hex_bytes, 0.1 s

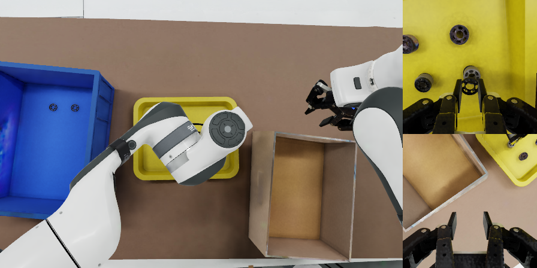R 306 612 93, -13 98 -14, -75 0 66, 43. L 63 808 40, -1 100 -2, 99 1 -16, 24. Camera 862, 4 100 8, 100 -4 0

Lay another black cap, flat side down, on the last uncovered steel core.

8008008008008008008237FD80081D800800800FFF
